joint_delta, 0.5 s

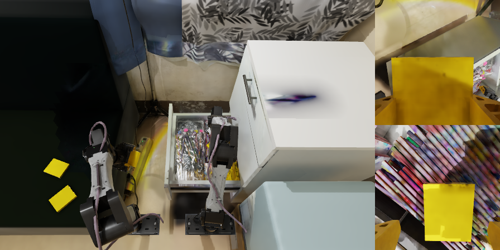R joints -6 130 84 -33 10 43, 445 -233 289, 18 -19 -97, -76 -65 -1, 79. L joints 23 73 51 -53 25 -51, 257 192 447, 37 -30 -88, 85 -26 45, 60. Camera -117 -44 1299, 54 -2 -84, 0 -100 2

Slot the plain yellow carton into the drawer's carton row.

R502476509457498502501 L486514502510507466488
